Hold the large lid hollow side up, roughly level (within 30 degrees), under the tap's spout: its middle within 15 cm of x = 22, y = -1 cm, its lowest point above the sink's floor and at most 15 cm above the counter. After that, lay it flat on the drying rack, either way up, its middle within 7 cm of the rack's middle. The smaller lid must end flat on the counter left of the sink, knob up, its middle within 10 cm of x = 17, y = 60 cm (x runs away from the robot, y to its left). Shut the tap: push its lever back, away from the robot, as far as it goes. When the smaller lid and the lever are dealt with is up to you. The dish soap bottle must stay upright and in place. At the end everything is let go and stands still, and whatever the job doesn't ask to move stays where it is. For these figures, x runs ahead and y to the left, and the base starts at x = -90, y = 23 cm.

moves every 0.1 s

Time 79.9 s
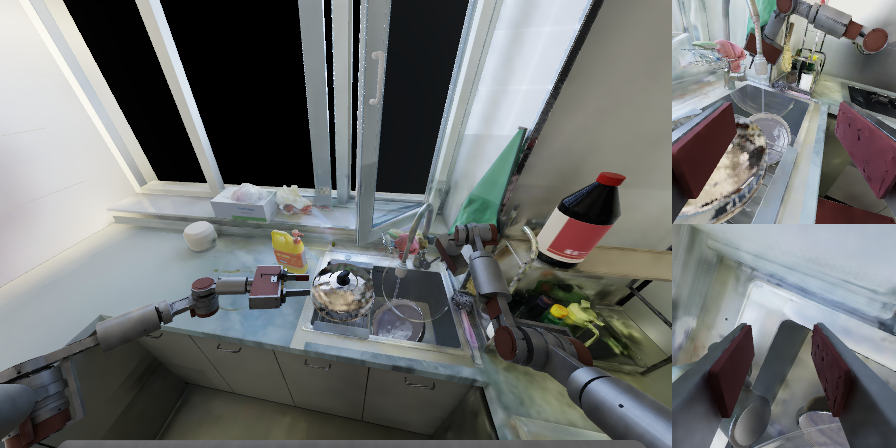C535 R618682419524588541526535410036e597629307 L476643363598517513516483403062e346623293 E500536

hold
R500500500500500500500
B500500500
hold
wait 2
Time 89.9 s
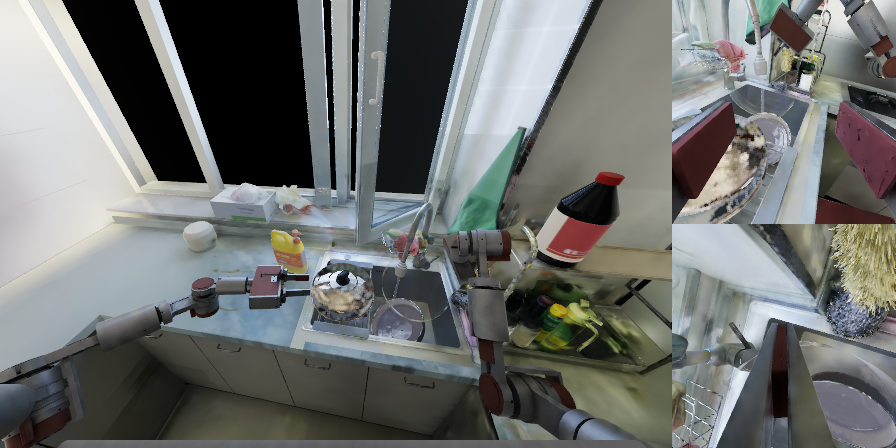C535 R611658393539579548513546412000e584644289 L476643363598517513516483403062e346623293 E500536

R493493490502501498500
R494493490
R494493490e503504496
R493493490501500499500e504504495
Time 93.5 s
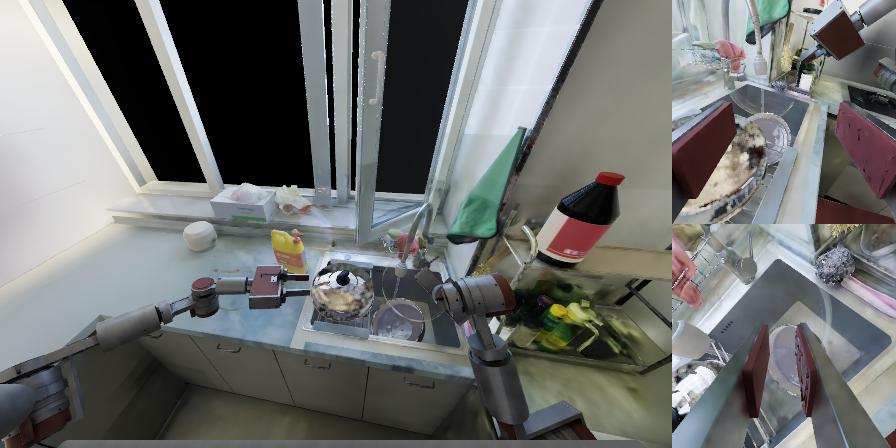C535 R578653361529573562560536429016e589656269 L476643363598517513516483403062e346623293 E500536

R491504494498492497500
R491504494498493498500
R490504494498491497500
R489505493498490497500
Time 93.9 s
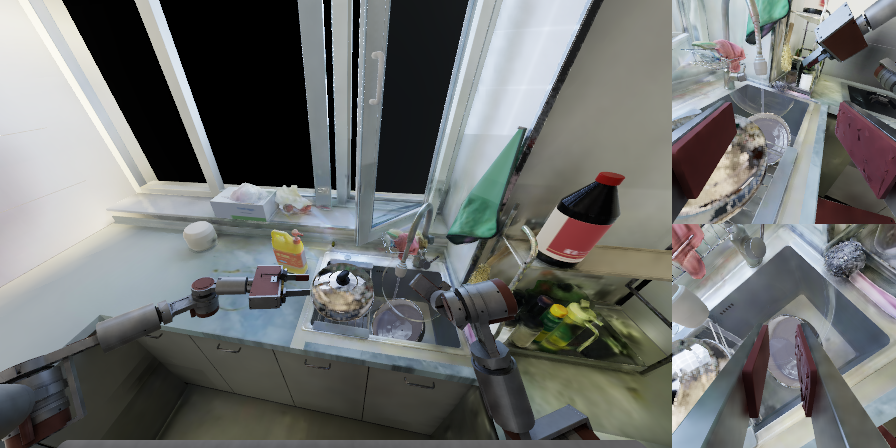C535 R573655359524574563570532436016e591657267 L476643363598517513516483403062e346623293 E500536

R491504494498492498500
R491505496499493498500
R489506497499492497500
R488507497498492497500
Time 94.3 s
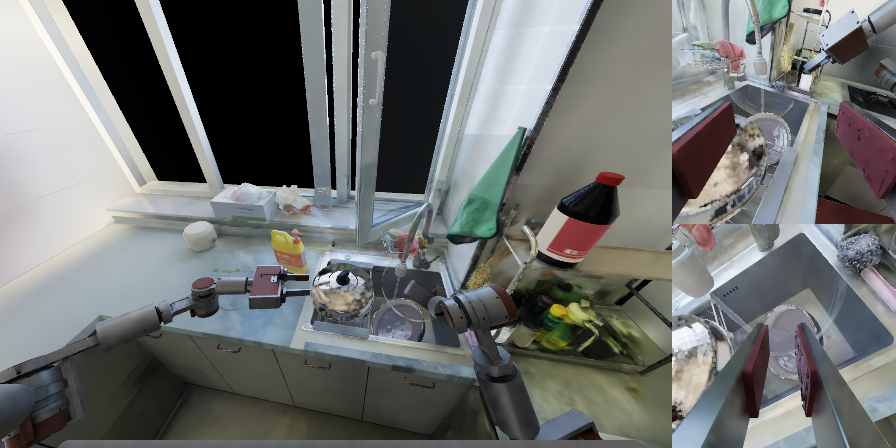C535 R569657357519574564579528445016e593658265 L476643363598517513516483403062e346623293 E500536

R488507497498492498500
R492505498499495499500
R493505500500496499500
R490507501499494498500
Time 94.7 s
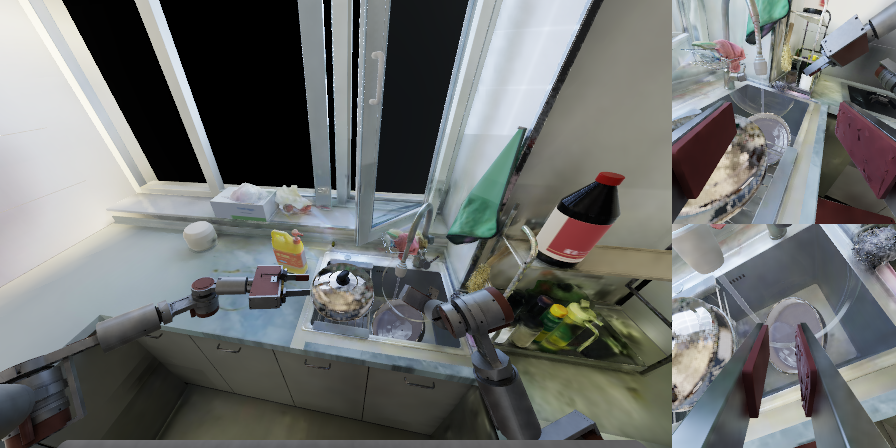C535 R565659356516574565583526451016e594659264 L476643363598517513516483403062e346623293 E500536

R489509501499493498500
R489508501499494499500
R490508500499494499500
R490507500500494499500
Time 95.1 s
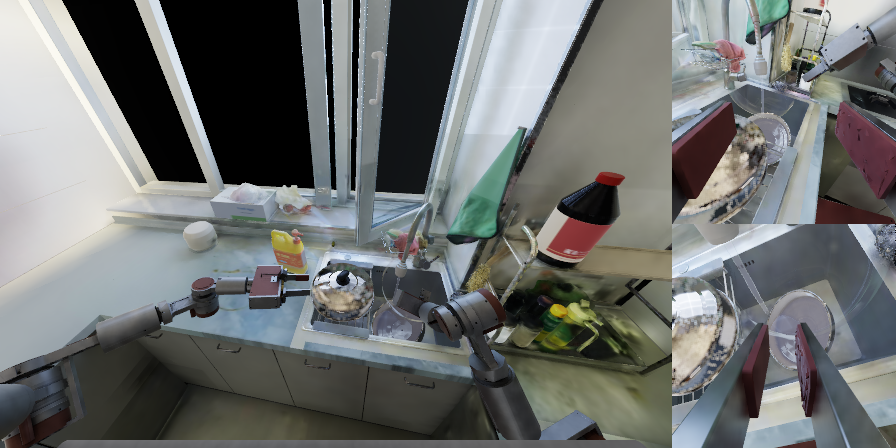C535 R560663357510575565589523460016e595659263 L476643363598517513516483403062e346623293 E500536

R491508501499495498500
R490509502499495498500
R489509502500495499500
R489509502499494499500
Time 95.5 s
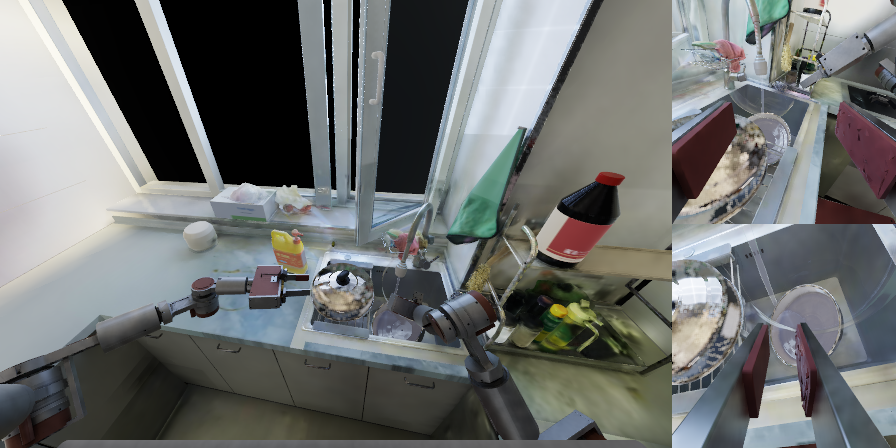C535 R556667357507576565592521467016e596659262 L476643363598517513516483403062e346623293 E500536

R490508502499494499500
R490509502500495499500
R491508501500496499500
R492508502499496499500
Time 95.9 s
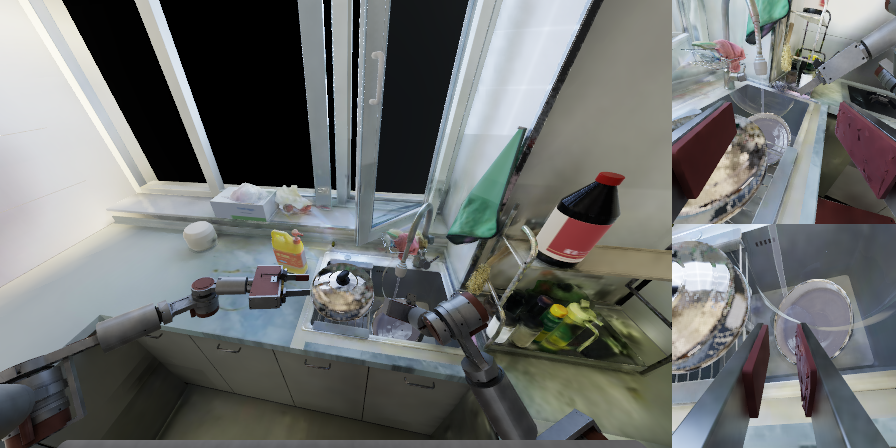C535 R551671358503576565594519473016e597660262 L476643363598517513516483403062e346623293 E500536

R491509502499495499500
R491510502499495499500
R491511503499496499500
R492510503500496499500
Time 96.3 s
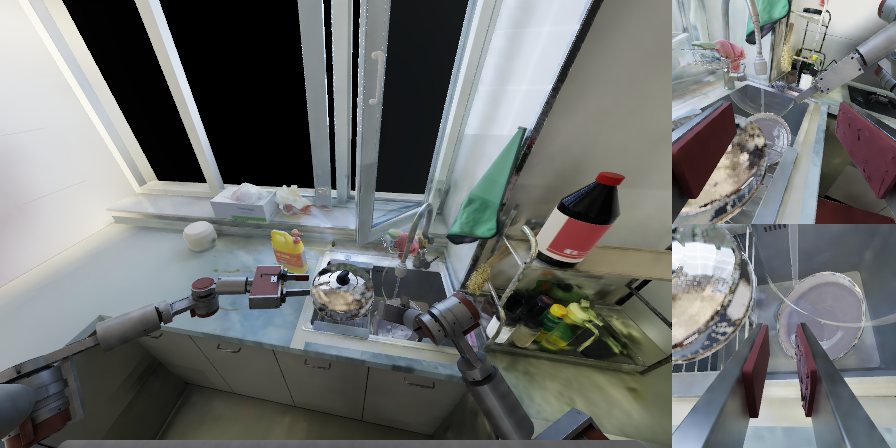C535 R548676359500577564596517479016e598660262 L476643363598517513516483403062e346623293 E500536

R491510502500496499500
R495506501
R496506502499498500500
R495510503
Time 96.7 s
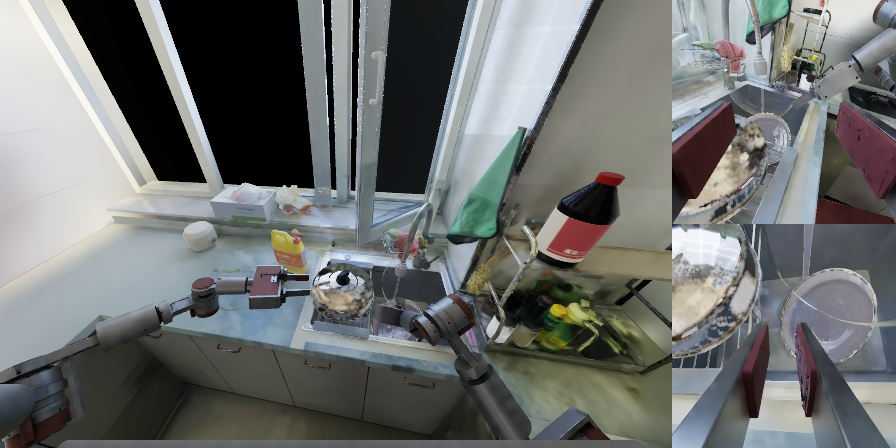C535 R545679360498578563597516483016e598660262 L476643363598517513516483403062e346623293 E500536

R495511503499498500500
R496510503499497500500
R496509503
R496509502500499500500
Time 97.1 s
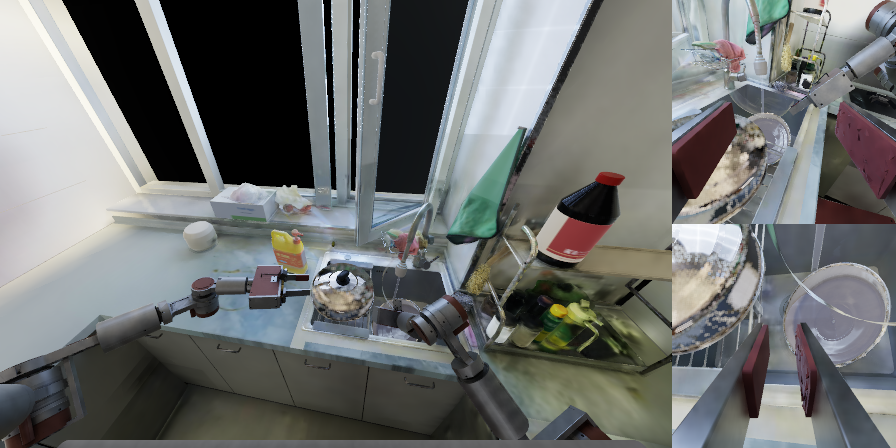C535 R543684361496578562598516486016e598660262 L476643363598517513516483403062e346623293 E500536

R496507502500498500500
R498507502
R499506501
R498506501
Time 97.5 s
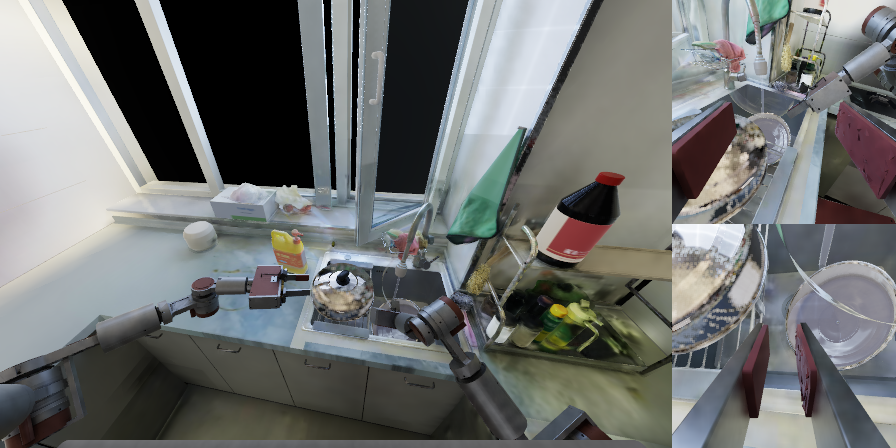C535 R542686362495578562598516487016e599660262 L476643363598517513516483403062e346623293 E500536

R498505502499499500500
R499504501
R499504501
R499504501
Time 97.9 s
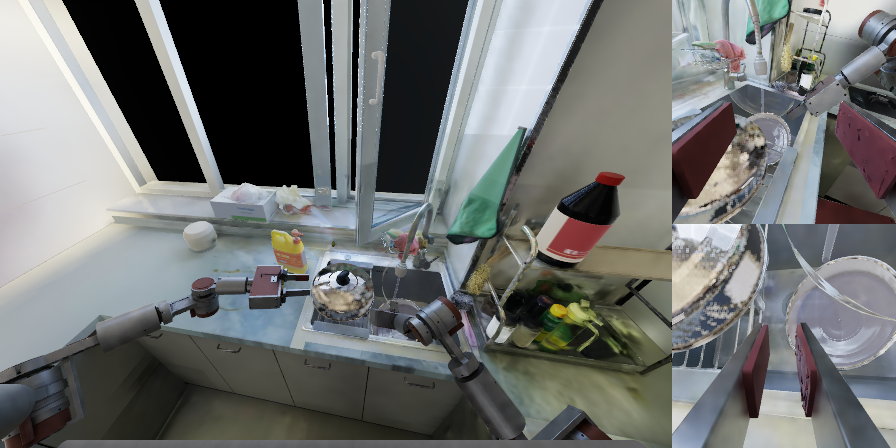C535 R542689363494579562598516488016e599660262 L476643363598517513516483403062e346623293 E500536

R499503501
R499503501
R499503501
R499502501
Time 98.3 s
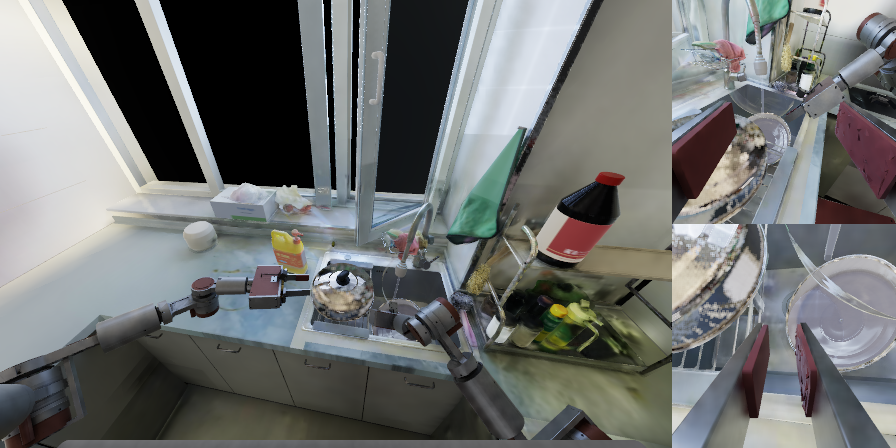C535 R542690363494579561598516488016e599660262 L476643363598517513516483403062e346623293 E500536

R499502501499499500500
hold
R500501500
R500502500
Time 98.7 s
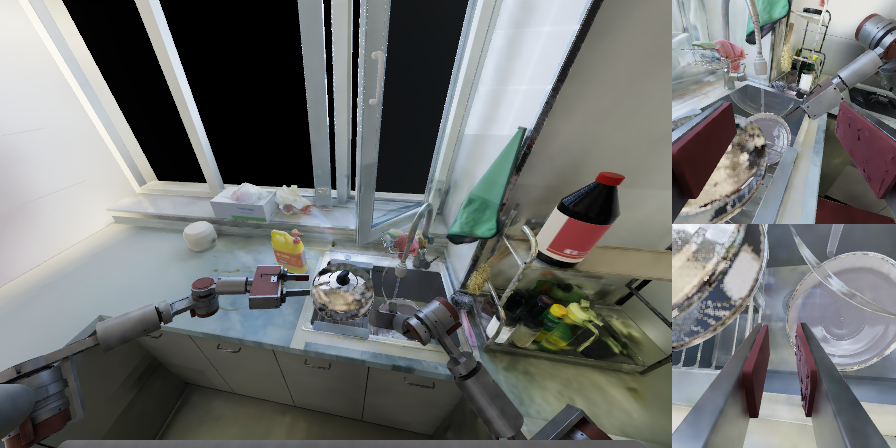C535 R541691363494579561598516489016e599660262 L476643363598517513516483403062e346623293 E500536

R499502501
R499502501
R499502501
R499502500
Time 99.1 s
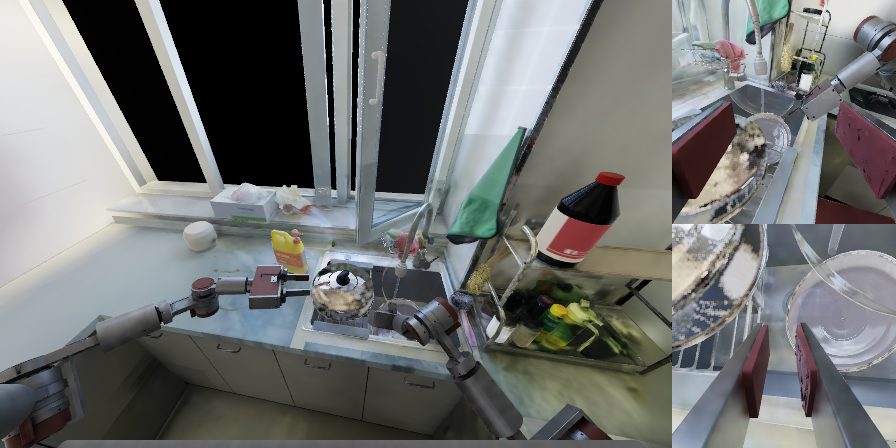C535 R541692364494579561598516489016e599660262 L476643363598517513516483403062e346623293 E500536

R499502500
R500502501
hold
hold
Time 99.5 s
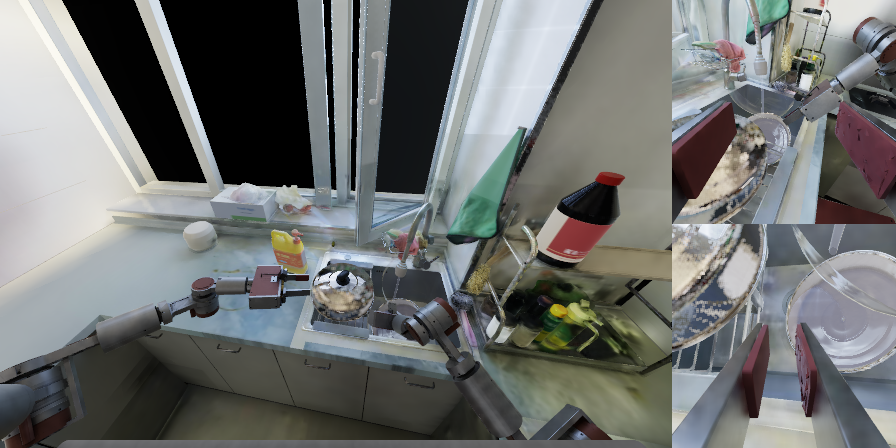C535 R541693364494579561598516489016e599660262 L476643363598517513516483403062e346623293 E500536

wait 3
R499504501499500501500
R498509501
R498511502499500502500
R498512502498500502500
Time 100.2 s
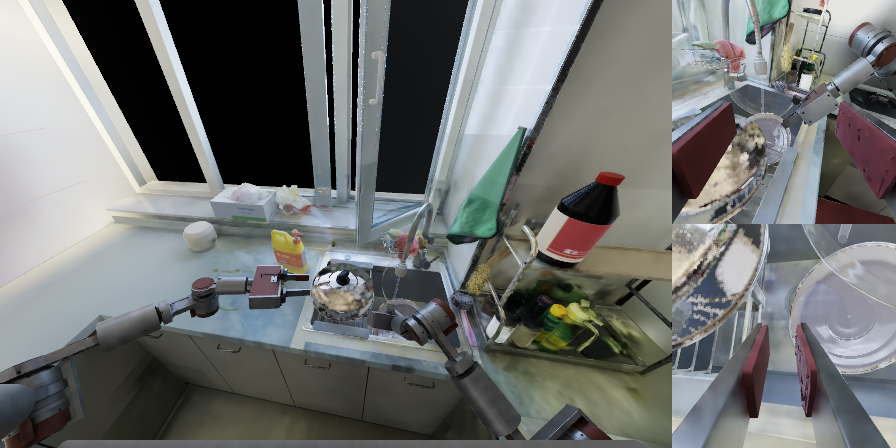C535 R540696364492580559598518489016e599660262 L476643363598517513516483403062e346623293 E500536

R498514502498500502500
R498512502498500502500
R498512502498500502500
R498513503498500502500
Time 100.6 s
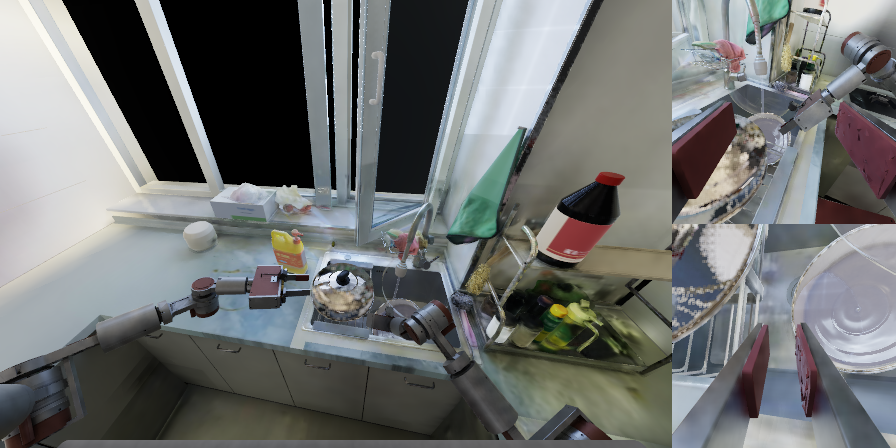C535 R539701365490581557597520488016e599660262 L476643363598517513516483403062e346623293 E500536

R498513503498500502500
R498513503498500502500
R498507501
R498507502499499502500
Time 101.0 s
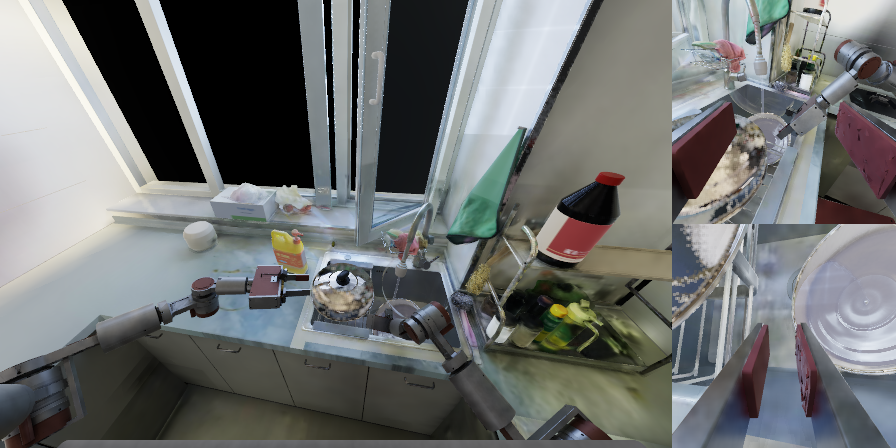C535 R538707366487583555597523487016e599660262 L476643363598517513516483403062e346623293 E500536

R498511504498499503500
R498513504497499503500
R498512504497499503500
R498512505497499504500
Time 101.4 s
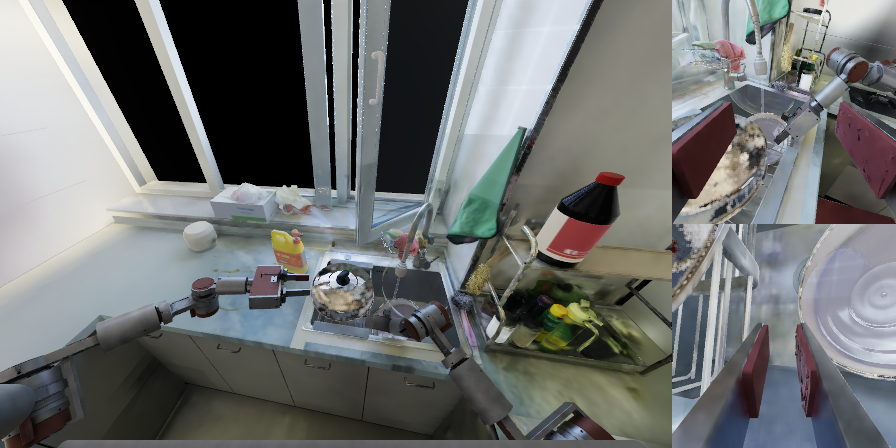C535 R537712368482584551595528488016e599659264 L476643363598517513516483403062e346623293 E500536

R498512505497499504500
R499512505496499504500
R499511504496498504500
R500511503496499505500
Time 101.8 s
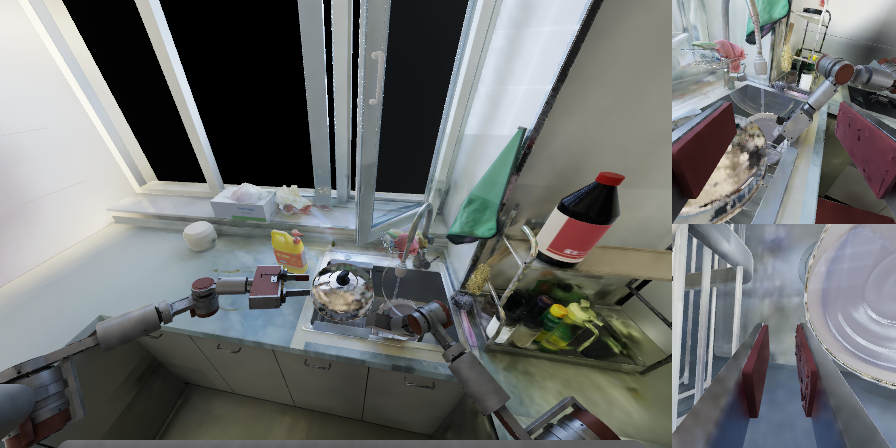C535 R536718369476586546594533488016e600658266 L476643363598517513516483403062e346623293 E500536

R501513502496500505500
R501513502496499504500
R501512502497499504500
R503511502497500504500
